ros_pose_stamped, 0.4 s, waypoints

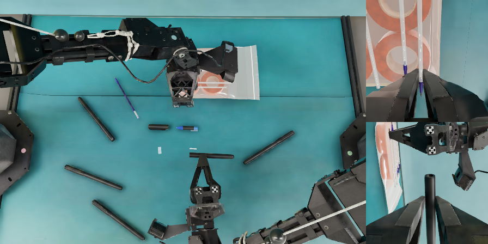R -32 -31 104, 99 10 1, -1 1 100, 9. L 164 3 39, 0 -10 -100, -100 0 0, 1. Camera -167 7 801, 30 0 -95, 1 -100 0
right_pose: {position: {x: -0.0324, y: -0.0306, z: 0.1036}, orientation: {x: 0.470, y: 0.525, z: 0.524, w: 0.479}}
right_gripper: {position: 0.0088}
left_pose: {position: {x: 0.1636, y: 0.0030, z: 0.0385}, orientation: {x: 0.705, y: -0.708, z: 0.034, w: 0.034}}
left_gripper: {position: 0.0012}

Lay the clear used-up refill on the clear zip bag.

right_pose: {position: {x: -0.0323, y: -0.0305, z: 0.1036}, orientation: {x: 0.470, y: 0.524, z: 0.524, w: 0.479}}
right_gripper: {position: 0.0000}
left_pose: {position: {x: 0.1667, y: -0.0003, z: 0.0352}, orientation: {x: 0.707, y: -0.705, z: 0.037, w: 0.035}}
left_gripper: {position: 0.0141}
